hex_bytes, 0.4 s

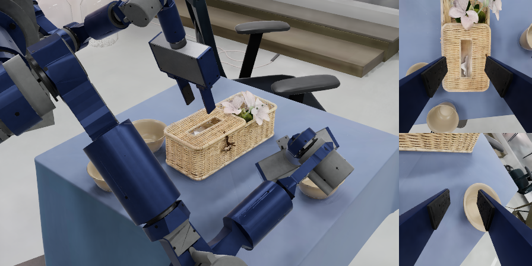R 205 631 868, 13 68 72, 89 -40 22, 43. L 0 545 1011, 26 94 23, 72 -3 -69, 60. Camera 715, 0 53 85, 100 0 0

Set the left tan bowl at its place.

8178027CD80080080082181171B7417CD7A5801508
